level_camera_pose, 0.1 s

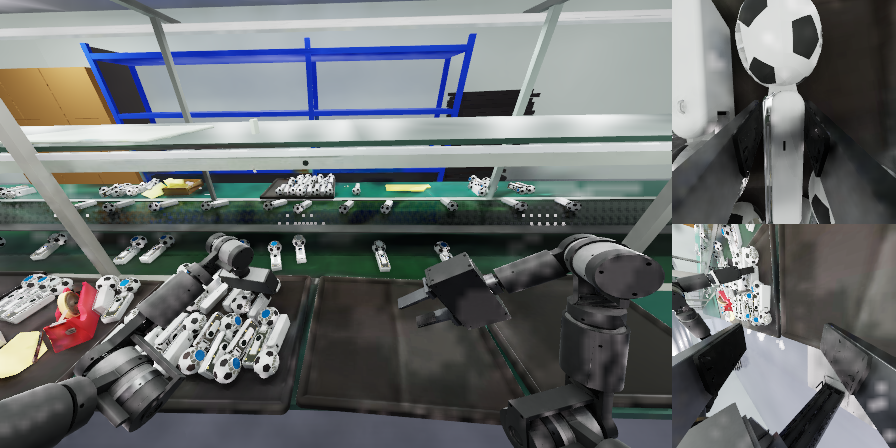R 165 411 324, -74 65 16, 65 75 -7, 65. L -263 589 543, 10 94 33, 97 -3 -23, 30. Base. Camera 637, -1 49 87, 100 2 0
R541603331426565516565575493065 L434647386510594533597497477030 B500500500

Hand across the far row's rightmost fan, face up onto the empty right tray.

R541603331426565516565576493065 L434646385510594532597498477000
